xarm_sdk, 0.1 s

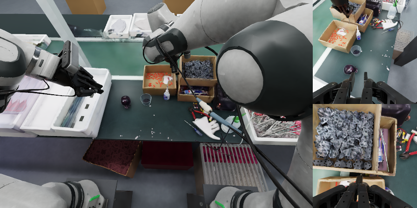R 615 -93 128, 2 -33 -95, -100 -2 -1, 2. L 388 244 262, 19 -54 -82, -94 -34 0, 25. Camera 53 -13 702, 52 4 -85, 4 -100 -2
right.set_servo_cartesian([614.8, -92.9, 128.5, -179.3, -19.0, -89.0])
right.set_gripper_position(23)
left.set_servo_cartesian([387.5, 243.7, 262.2, 179.7, -34.8, -69.7])
left.set_gripper_position(234)

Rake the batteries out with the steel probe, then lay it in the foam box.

right.set_servo_cartesian([607.5, -93.6, 129.5, -179.8, -18.8, -89.0])
right.set_gripper_position(0)
left.set_servo_cartesian([387.3, 243.7, 261.9, 179.7, -34.8, -69.7])
left.set_gripper_position(235)
